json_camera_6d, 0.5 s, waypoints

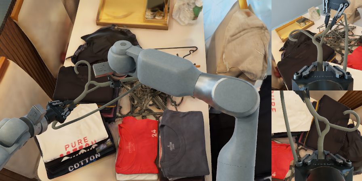R -105 -31 1081, -23 23 95, -26 -95 16, 18. L -249 51 1049, 45 -30 84, 71 69 -14, 18. Camera 1227, 0 -46 -89
{"right": {"position": [-0.105, -0.031, 1.081], "rotation": [-0.936, 0.212, -0.280, -0.265, -0.950, 0.164], "gripper": 0.018}, "left": {"position": [-0.249, 0.051, 1.049], "rotation": [0.541, -0.660, -0.521, 0.710, 0.691, -0.137], "gripper": 0.018}}

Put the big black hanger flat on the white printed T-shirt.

{"right": {"position": [-0.105, -0.032, 1.080], "rotation": [-0.936, 0.214, -0.280, -0.266, -0.950, 0.163], "gripper": 0.046}, "left": {"position": [-0.250, 0.051, 1.049], "rotation": [0.542, -0.659, -0.522, 0.709, 0.692, -0.136], "gripper": 0.000}}
